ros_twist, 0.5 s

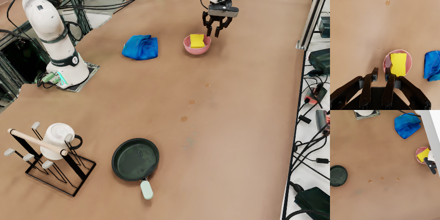R 585 393 88, -22 1 -98, -91 -36 20, 20. Camera 867 -608 730, -35 56 -75, 91 41 -13

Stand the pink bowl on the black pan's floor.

twist: {linear: {x: 0.000, y: 0.000, z: -0.021}, angular: {x: -0.04, y: 0.01, z: 0.00}}
gripper: {position: 0.020}
